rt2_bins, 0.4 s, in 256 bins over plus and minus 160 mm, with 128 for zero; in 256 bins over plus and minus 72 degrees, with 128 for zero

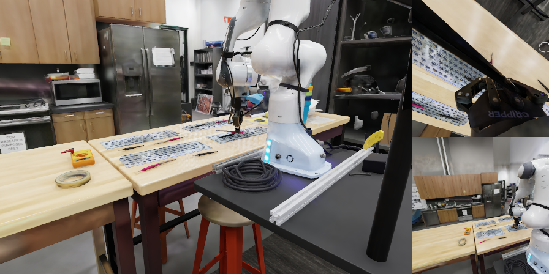R 321 -145 49, 1 -1 -100, -46 89 -1, 10. Camera -413 720 358, 71 -64 -29, -67 -74 -1

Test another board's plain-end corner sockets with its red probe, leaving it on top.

0 148 135 128 128 128 60 255
